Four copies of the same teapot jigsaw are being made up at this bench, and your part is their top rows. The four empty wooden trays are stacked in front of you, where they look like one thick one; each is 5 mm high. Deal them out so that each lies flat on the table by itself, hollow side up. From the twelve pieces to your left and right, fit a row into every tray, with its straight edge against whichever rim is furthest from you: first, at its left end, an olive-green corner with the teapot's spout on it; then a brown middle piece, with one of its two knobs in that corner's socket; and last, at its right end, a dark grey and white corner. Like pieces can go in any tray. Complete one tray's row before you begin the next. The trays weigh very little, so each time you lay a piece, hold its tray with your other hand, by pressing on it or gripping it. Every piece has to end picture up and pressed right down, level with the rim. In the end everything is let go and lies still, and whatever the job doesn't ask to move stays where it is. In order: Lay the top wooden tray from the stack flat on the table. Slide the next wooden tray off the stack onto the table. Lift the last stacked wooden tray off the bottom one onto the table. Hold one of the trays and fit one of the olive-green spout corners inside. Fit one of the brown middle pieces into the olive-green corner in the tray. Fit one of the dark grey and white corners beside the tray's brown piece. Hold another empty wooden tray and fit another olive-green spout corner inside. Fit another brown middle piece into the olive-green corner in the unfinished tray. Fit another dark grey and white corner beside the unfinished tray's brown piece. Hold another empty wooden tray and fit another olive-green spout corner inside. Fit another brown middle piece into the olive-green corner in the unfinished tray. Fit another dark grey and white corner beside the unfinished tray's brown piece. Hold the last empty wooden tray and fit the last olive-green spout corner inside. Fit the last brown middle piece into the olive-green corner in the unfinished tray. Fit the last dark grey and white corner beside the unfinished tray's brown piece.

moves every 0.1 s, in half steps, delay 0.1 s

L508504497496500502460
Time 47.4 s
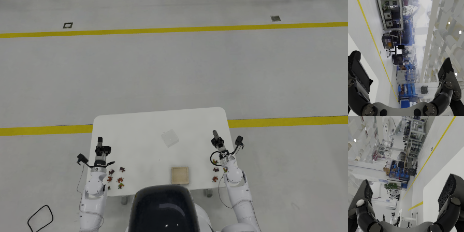C560 R551777382468495595521597512113e581780243 L399777372499497600503400497113e400776228

L514510493494502504460
L545526479484504507460
L568546466471506510460
L603562453459514515460
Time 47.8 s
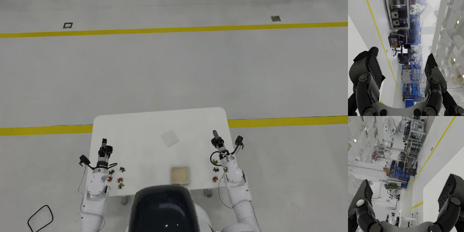C560 R551777382468495595521597512113e581780243 L404782369500507600507401507063e400776226

L622576444449520519465
L636578443449526519481
L636578445449530519493
L636580449449538519500
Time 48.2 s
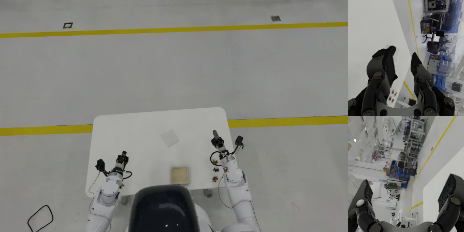C560 R551777382468495595521597512113e581780243 L428800357511545589523412542022e398774225

L637578453449542519500
L617572464457542519500
L604560477465540516500
L592564480467544520500
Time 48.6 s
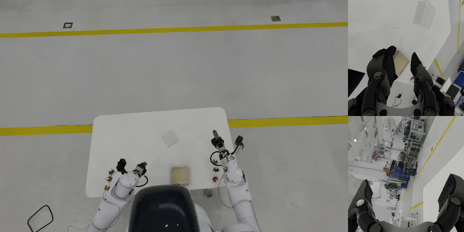C560 R551777382468495595521597512113e581780243 L455816346526575561547435560021e396773242

L584576479464554530500e450392711
L583584487463566540500e517382728
L588588498465574544500e592392717
L588582510471580550500e656398693
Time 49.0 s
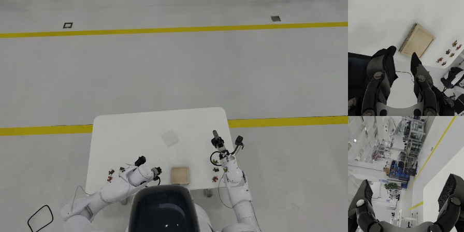C560 R551777382468495595521597512113e581780243 L475834338529592525578462550021e394757277

L575570525481578551500
L554548526489560541500
L534534526496542534500
L517520517499524520500
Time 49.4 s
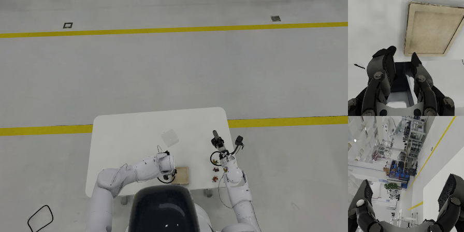C560 R551777382468495595521597512113e581780243 L489847339506600500599494509021e426743303

L509508511501512512500
L500504506500504506500
L502500504
hold
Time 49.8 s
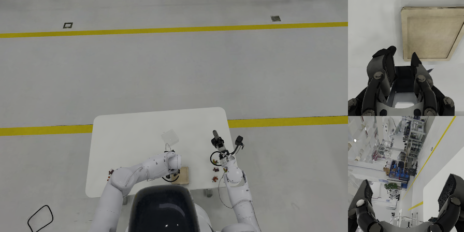C560 R551777382468495595521597512113e581780243 L491849341499600499600501501021e438741304

hold
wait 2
L500512504
L500522504
L500536500500498500500
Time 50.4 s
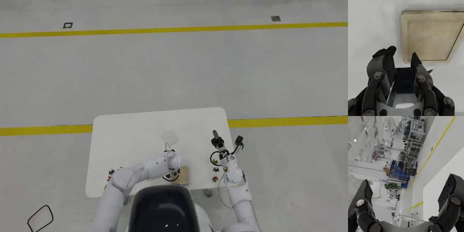C560 R551777382468495595521597512113e581780243 L491850342499600500600501501021e439742303

L502542500
L502536498
L500526498500498500500
L500516498
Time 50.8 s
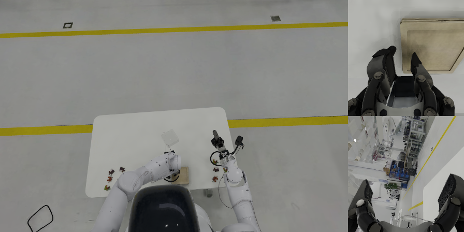C560 R551777382468495595521597512113e581780243 L491857342499600500600501502021e444746301

L500510498
L500504498
L500504496
L498504496
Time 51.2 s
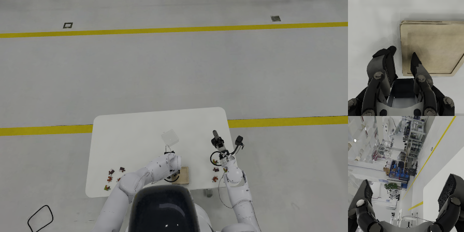C560 R551777382468495595521597512113e581780243 L491858343499600500600501502021e445747300

L498504496
L498504496
L498502496
L500502496
L500502496
L500502496
L500502496
L500502496
L500502496
L500502496
L500502496500500500479
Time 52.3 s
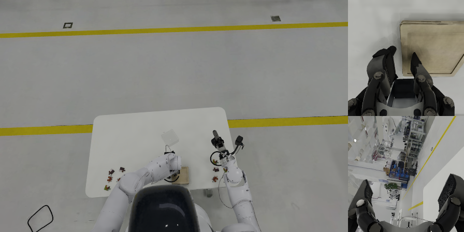C560 R551777382468495595521597512113e581780243 L491858343499600500600501502021e445747300

L500502496500500500479
L496502498498498502490
L498500500498498500495
L498500500500500500495
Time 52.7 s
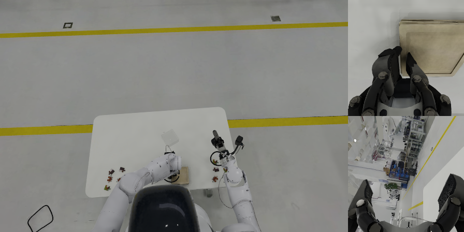C560 R551777382468495595521597512113e581780243 L491858342499600500600501502006e445748300

L498500500500500500495
hold
hold
R500504496496500496460 L498494500
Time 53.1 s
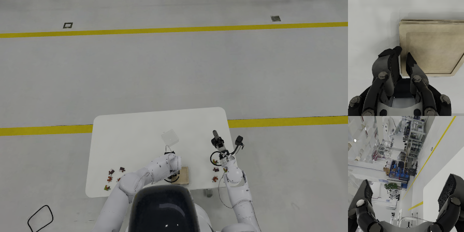C560 R551777382468495595521597512113e581779243 L491858342499600500600501502006e444747300

R501508492492502493460 L496488500
R498522476481504481460 L468478502
R497538460470506470460 L444468504
R490554441457504459460 L393474507
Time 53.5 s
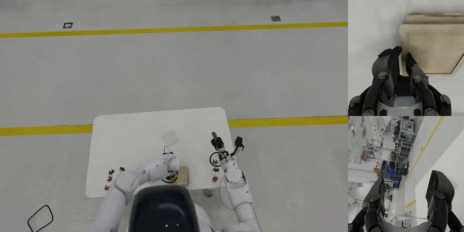C560 R551782379471510595531595500063e583778241 L486857341498600499600502502006e437745301

R485568429445504452465 L363482505
R477570426441498452481 L343494504
R471574430439494456492 L341502503
R477544458460494473500 L344516502
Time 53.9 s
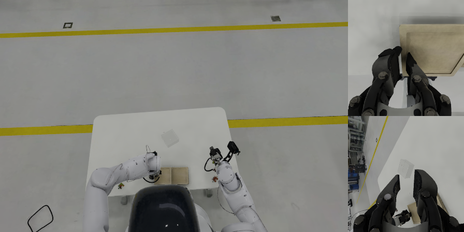C560 R549799364485557581559571461022e591773242 L459855340499600499600501502006e414740302

R483516483481494487500 L344524502
R487526481479496487500 L372526501
R490540473469496482500e616340652 L400526501
R502558464458494471500e589332666 L450518503
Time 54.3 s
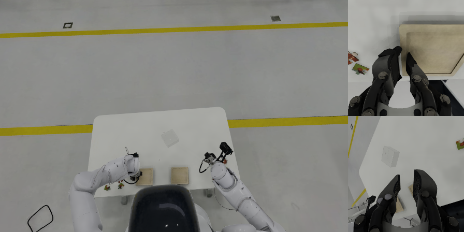C560 R541804359484570570566560455021e600765254 L431860340499600499600501502006e400738298

R523576455450494465500e555338662 L480510503
R529590454445488460500e517350660 L502504504
R521596457442482462500e480366657 L504504506
R495610462440464464500e435388662 L506502506
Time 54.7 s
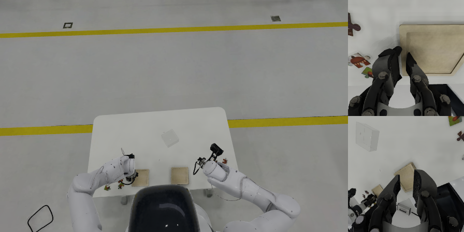C560 R535816351488587547576539448021e606746279 L426862340499600499600501503006e398739297

R468622468438448466500e391420661 L506502506
R449620485450434471500e356446647 L504500504502500500514e496508496
R438610500465430478500e334472619 L504500504502500500511e496506494
R439588506481438483500e350492578 L504500502502500498508
